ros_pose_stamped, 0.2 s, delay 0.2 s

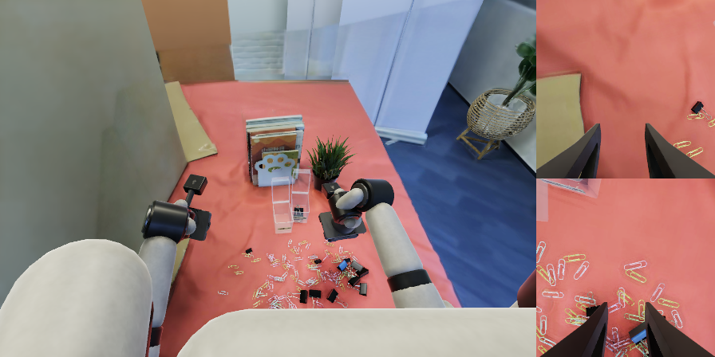R 456 -114 77, 25 7 -97, 19 -98 -3, 29. L 459 232 124, 53 -15 -84, -26 -96 1, 35. Base. Camera 65 61 693, 70 0 -71, 0 -100 0
right_pose: {position: {x: 0.4558, y: -0.1136, z: 0.0769}, orientation: {x: -0.987, y: -0.094, z: -0.127, w: 0.025}}
right_gripper: {position: 0.0287}
left_pose: {position: {x: 0.4594, y: 0.2320, z: 0.1236}, orientation: {x: 0.950, y: -0.126, z: 0.282, w: 0.040}}
left_gripper: {position: 0.0351}
base: {forward: 0.0000, left: 0.0000, turn_left: 0.000}

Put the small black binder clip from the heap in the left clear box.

right_pose: {position: {x: 0.4362, y: -0.1423, z: 0.0668}, orientation: {x: -0.988, y: -0.114, z: -0.100, w: 0.022}}
right_gripper: {position: 0.0294}
left_pose: {position: {x: 0.4594, y: 0.2320, z: 0.1236}, orientation: {x: 0.950, y: -0.127, z: 0.282, w: 0.041}}
left_gripper: {position: 0.0343}
base: {forward: -0.0002, left: 0.0000, turn_left: 0.000}
